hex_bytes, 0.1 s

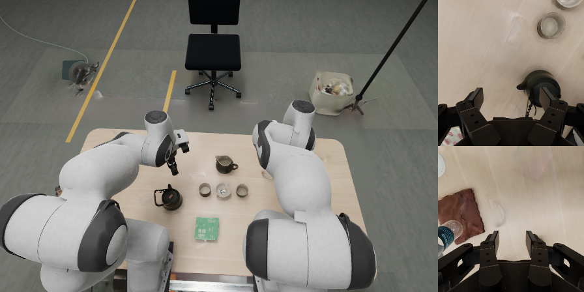R 265 890 516, 0 100 0, -32 0 -95, 38. L -192 939 515, 0 100 1, 41 0 -91, 76. Camera 1121, 1 84 55, 100 -1 0

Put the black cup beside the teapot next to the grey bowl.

8008008008008008008ED78879279B8097FC7881B5
